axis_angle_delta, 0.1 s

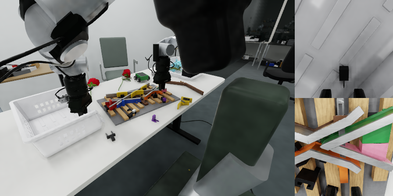R 223 -140 70, -1 1 -100, -17 -99 0, 20. L 329 339 55, 2 2 -100, 61 -79 0, 28. Camera -295 509 447, 62 -62 -48, -70 -71 0

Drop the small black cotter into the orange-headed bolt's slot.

right position: 0.0 0.0 0.0; gripper: 1.9
left position: 0.1 -0.1 -1.3; rotation: 0.68 -0.73 -0.12 0.5; gripper: 2.9
